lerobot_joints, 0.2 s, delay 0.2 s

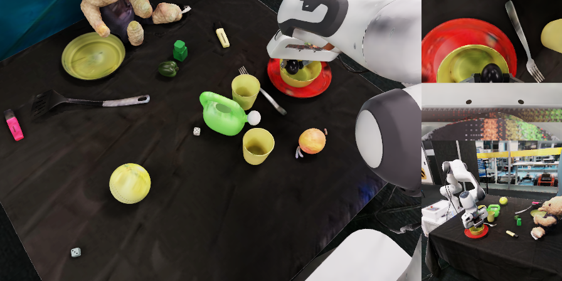R joints -19 27 -17 -104 30 126 23, 553 -326 60, 13 23 -97, 48 84 26, 38. Camera 244 245 761, 35 -30 -89, -64 -77 1
{"j1.pos": -18.5, "j2.pos": 27.0, "j3.pos": -17.0, "j4.pos": -103.9, "j5.pos": 29.7, "j6.pos": 126.2, "j7.pos": 23.0, "grip.pos": 48}

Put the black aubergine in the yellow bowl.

{"j1.pos": -18.5, "j2.pos": 27.0, "j3.pos": -17.0, "j4.pos": -103.9, "j5.pos": 29.7, "j6.pos": 126.2, "j7.pos": 23.0, "grip.pos": 66}
